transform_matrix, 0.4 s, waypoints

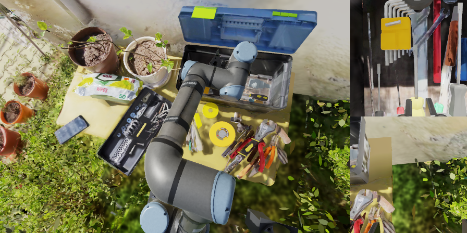R 379 -315 424, 49 1 -87, 1 -100 0, 88. L 643 109 105, 1 12 -99, 100 0 1, 18. Camera 255 134 1118, 17 16 -97, 25 -96 -11
right matrix: 0.874 0.011 0.485 0.379 0.008 -1.000 0.008 -0.315 0.486 -0.003 -0.874 0.424; gripper: 0.088
left matrix: -0.001 1.000 0.009 0.643 0.993 0.000 0.118 0.109 0.118 0.009 -0.993 0.105; gripper: 0.018

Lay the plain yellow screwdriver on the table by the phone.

left matrix: -0.001 1.000 0.009 0.644 0.993 0.000 0.117 0.117 0.117 0.009 -0.993 0.041
